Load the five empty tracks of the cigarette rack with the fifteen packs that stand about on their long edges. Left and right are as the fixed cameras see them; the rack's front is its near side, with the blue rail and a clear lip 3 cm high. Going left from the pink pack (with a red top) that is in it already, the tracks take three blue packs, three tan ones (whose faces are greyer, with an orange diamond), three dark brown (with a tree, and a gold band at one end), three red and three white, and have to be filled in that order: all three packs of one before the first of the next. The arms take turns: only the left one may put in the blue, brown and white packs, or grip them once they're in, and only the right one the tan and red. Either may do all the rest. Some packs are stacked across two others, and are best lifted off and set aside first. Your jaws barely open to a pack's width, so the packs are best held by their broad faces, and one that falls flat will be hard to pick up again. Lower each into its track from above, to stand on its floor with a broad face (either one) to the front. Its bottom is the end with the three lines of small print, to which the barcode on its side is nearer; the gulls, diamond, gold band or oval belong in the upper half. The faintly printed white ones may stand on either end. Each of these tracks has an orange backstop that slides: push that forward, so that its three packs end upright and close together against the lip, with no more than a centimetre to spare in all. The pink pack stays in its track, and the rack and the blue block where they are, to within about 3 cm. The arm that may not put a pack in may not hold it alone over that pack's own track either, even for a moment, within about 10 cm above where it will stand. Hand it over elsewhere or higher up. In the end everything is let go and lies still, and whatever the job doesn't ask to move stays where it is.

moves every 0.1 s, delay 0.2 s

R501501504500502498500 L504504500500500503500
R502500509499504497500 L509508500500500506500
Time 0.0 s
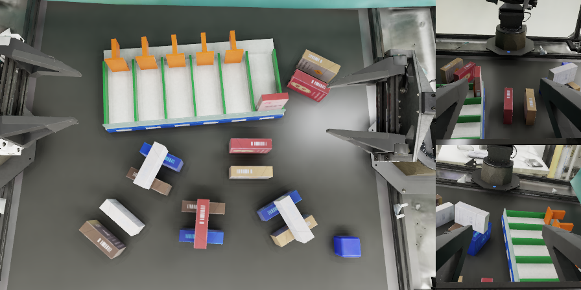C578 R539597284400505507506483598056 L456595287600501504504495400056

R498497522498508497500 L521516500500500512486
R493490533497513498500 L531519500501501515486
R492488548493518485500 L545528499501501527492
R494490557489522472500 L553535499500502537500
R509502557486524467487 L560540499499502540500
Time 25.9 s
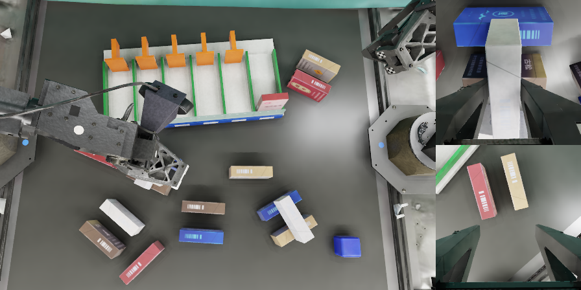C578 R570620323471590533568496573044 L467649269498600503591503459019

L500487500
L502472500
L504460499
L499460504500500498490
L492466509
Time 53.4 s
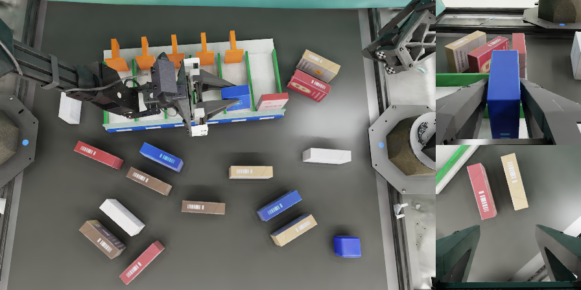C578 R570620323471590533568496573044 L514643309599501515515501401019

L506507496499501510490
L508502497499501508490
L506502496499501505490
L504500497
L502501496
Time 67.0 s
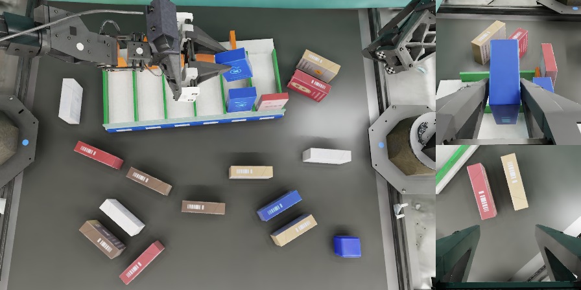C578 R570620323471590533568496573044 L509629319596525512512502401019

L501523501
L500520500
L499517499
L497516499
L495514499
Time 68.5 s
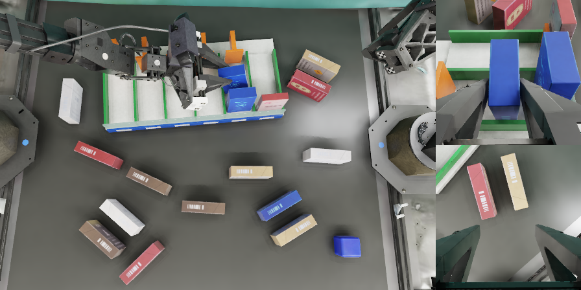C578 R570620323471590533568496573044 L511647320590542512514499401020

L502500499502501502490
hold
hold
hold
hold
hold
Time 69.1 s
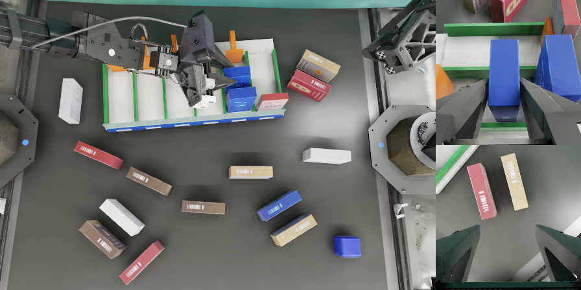C578 R570620323471590533568496573044 L512647320586550511512501401019

hold
L500500500500500500514
L501499500500500500514
L500500500500500500510
hold
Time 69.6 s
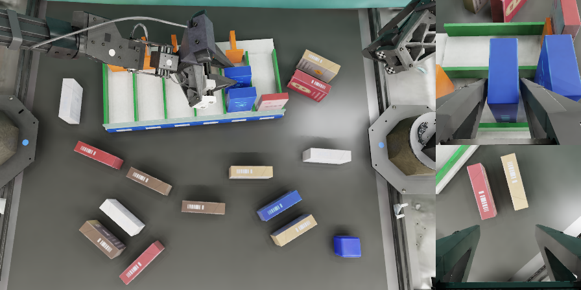C578 R570620323471590533568496573044 L512648320586550512512501401027

hold
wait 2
L499495499
L497489499
L494479499
L491469499
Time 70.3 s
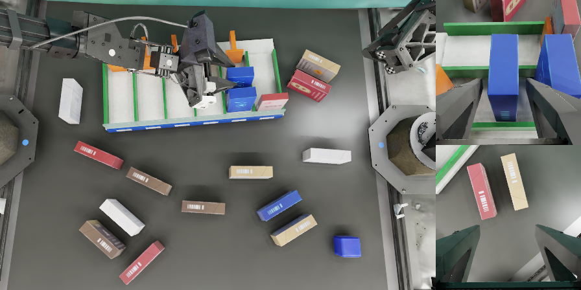C578 R570620323471590533568496573044 L512648320586550511512501401032

L492469490501499502500
L494475480501499504500
L502484456501497508500
L510489438502496510500
L517494425502494511510
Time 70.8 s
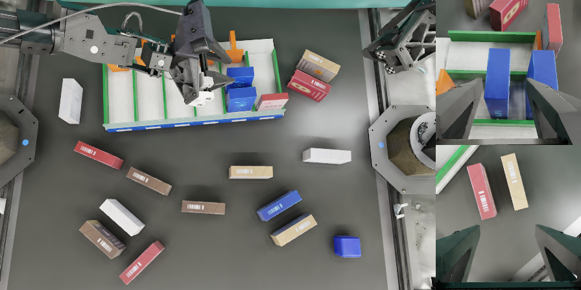C578 R570620323471590533568496573044 L510638316583554513516499401032

L519498421500491511510
L520505423499489511506
L521510425499487511500
L522512427499486510500
L522514429498485509500
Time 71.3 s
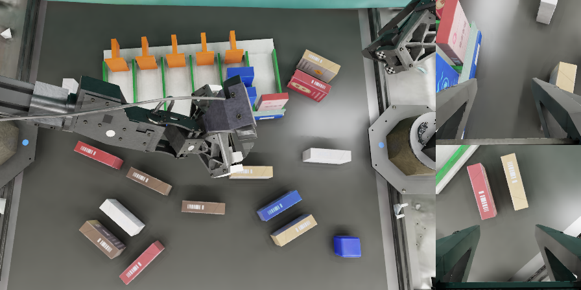C578 R570620323471590533568496573044 L518638284571566523528503404042

L521516438498486507500
L519515448497487505500
L516517462497490503500
L513516473498491502500
L510514486499494500500
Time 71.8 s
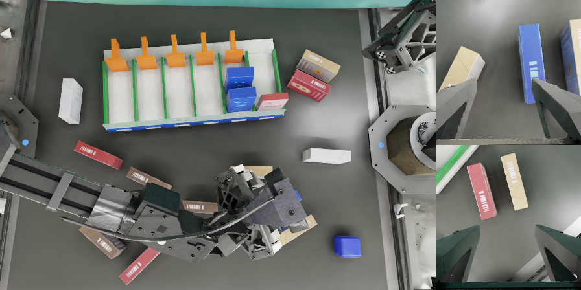C578 R570620323471590533568496573044 L527646255557575533546504411042

L506511495
L504503501
L503497501
L502494501
L502493502
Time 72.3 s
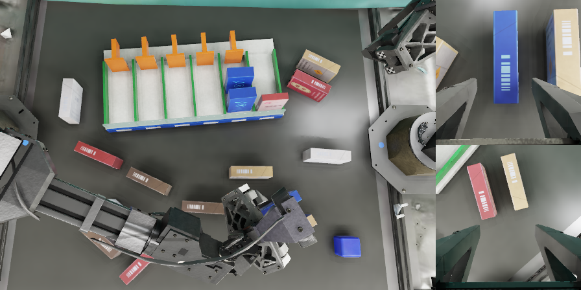C578 R570620323471590533568496573044 L529654249554577535551503414042

L502493502
L501494501
L501495501
L501496500
L500497500
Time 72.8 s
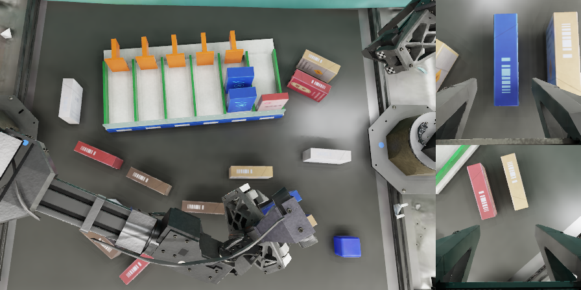C578 R570620323471590533568496573044 L530653250554576535551503414042

L500497500
L500497500
L500497500
L500497501
hold
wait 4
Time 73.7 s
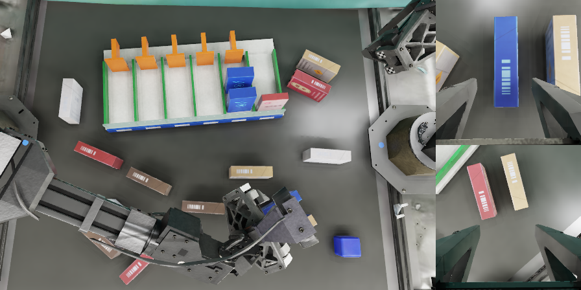C578 R570620323471590533568496573044 L530652250555576535552503414042

hold
L499502500
hold
L501508500
L503515500500501501500
L505525502
L505536503
L504535504
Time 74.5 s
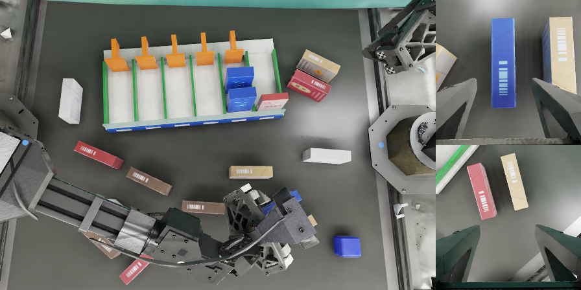C578 R570620323471590533568496573044 L531653249556576534551502414042

L504529506
L502521506
L501515504
L501510504
L500511504
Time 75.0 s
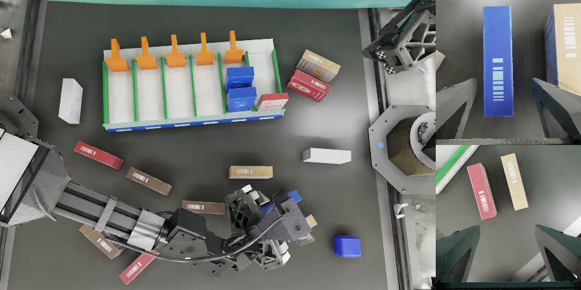C578 R570620323471590533568496573044 L532661249556576534550502413042

L500511504
L501507503
L501503501
hold
hold
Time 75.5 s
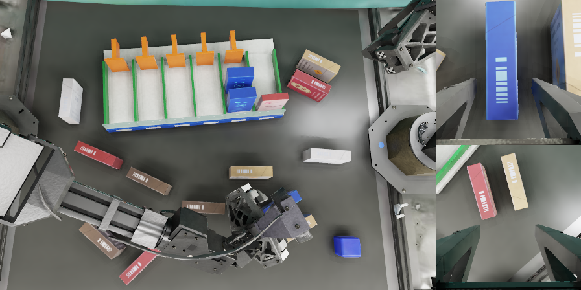C578 R570620323471590533568496573044 L532663250555576535550503414042

hold
hold
hold
L500500500500500500468
L499501500500500500468
L500500501500500500480
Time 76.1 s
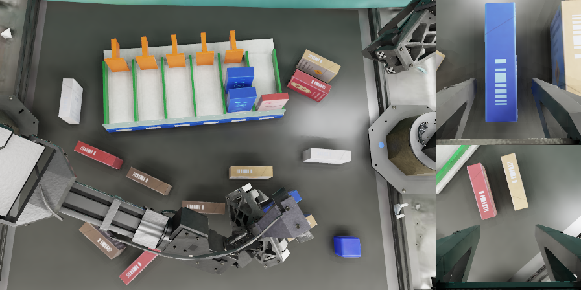C578 R570620323471590533568496573044 L532663250555576535551503414036

L500499499500500500490
L500500501500500500491
L500500499500500500491
L500494500
L500486501
L497475497500499500490
L495464494499497500490
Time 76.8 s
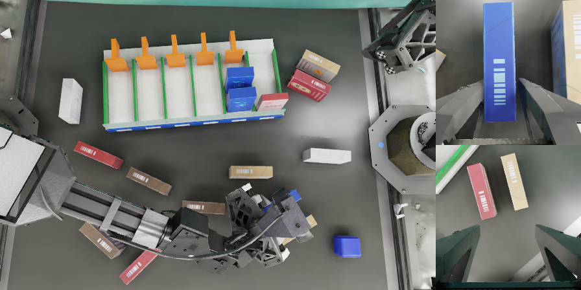C578 R570620323471590533568496573044 L532663250554576535551503414019

L481460482498491500490
L468464470497485501490
L451474452497479501490
L441481443498476501490
L438489443500474500490
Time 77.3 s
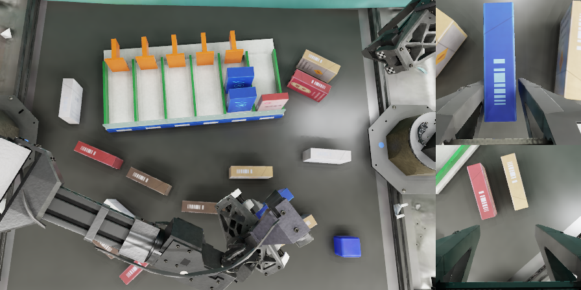C578 R570620323471590533568496573044 L524655247545579543564505424019

L439497448502474500490
L447511458504477499490
L455516465504480498490
L469523477503487499490
L479527485503492499490
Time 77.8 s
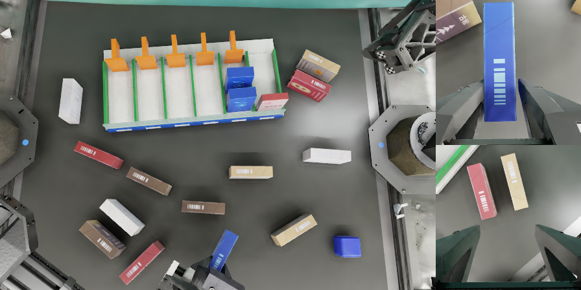C578 R570620323471590533568496573044 L499653223527577557589503454019

L490524493502496500490
L495519497
L497510498
L498504499
L497502498
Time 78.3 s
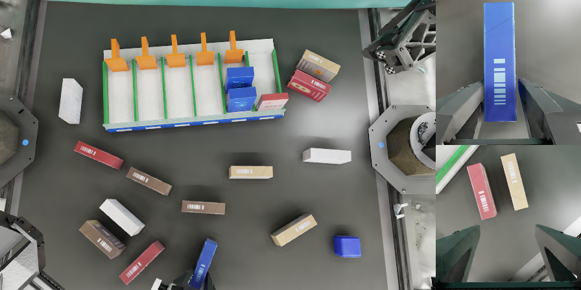C578 R570620323471590533568496573044 L493662218522575562593502464019

L497502498
L497502498
L497501499
L498500500
L498501499
